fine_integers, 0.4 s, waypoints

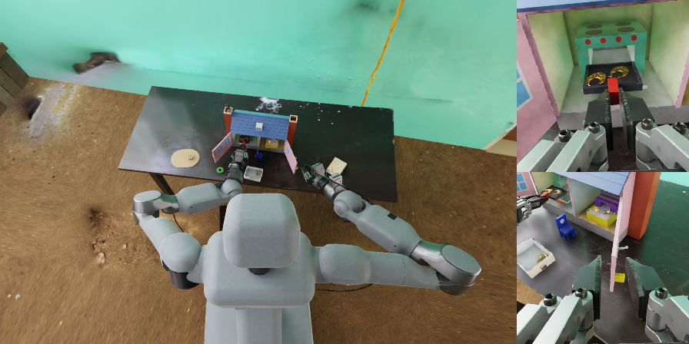R 455 -201 191, 78 38 -50, 44 -90 0, 23. L 647 75 72, 96 -15 -25, -15 -99 -1, 8. Camera -142 7 1274, 47 -1 -88, 0 -100 1
45541,-20072,19086,-24789,-5680,-14234,2347,64743,7476,7167,24098,-1919,18613,760

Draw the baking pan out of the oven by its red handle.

45542,-20061,19096,-24787,-5685,-14231,2356,58945,7540,7374,23795,-949,17200,0
